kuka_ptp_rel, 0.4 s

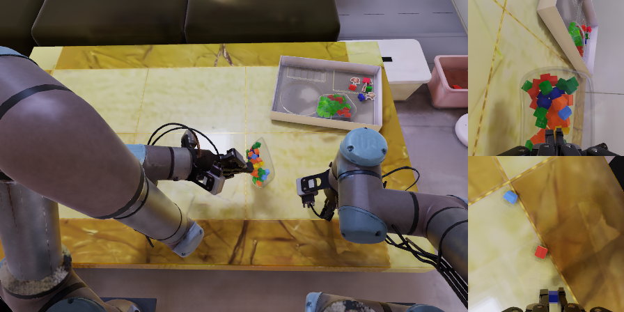R joints 83 -101 148 -136 -90 -67, 302 -208 41, 0 0 -100, -87 49 0, 11. L joints 53 -61 144 -226 -123 -247, 385 1 106, 21 -84 -50, 12 -49 86, 4. Camera 1 -1 857, 49 5 -87, 2 -100 -4

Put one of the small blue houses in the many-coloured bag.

R: PTP_REL {A1 1.37, A2 -0.72, A3 -13.79, A4 17.96, A5 12.89, A6 -24.06}
R: GRIP(0.0)
L: GRIP(0.0)
